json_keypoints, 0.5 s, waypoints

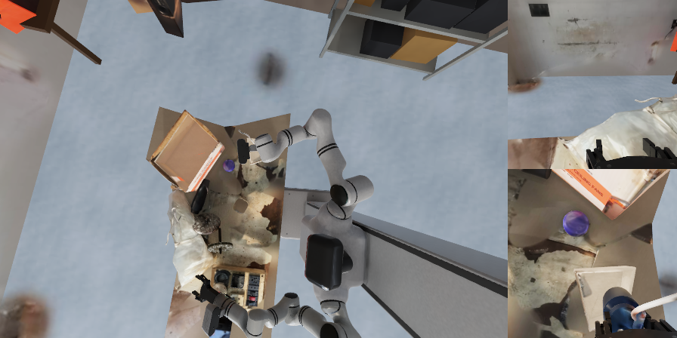R 287 -402 165, 2 -15 -99, 19 -97 16, 48. L 516 250 216, 81 -8 -59, -11 -99 -1, 64. Camera 308 -239 1155, 0 -5 -100, -100 -9 0
{"right": {"points": [284.1, -383.4, 283.0, 280.6, -368.9, 159.2, 293.5, -434.8, 169.8]}, "left": {"points": [418.8, 259.4, 286.7, 511.0, 207.8, 215.9, 520.2, 291.4, 217.0]}}

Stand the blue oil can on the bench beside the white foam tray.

{"right": {"points": [282.9, -460.8, 281.6, 283.9, -468.1, 161.2, 288.2, -491.7, 165.1]}}
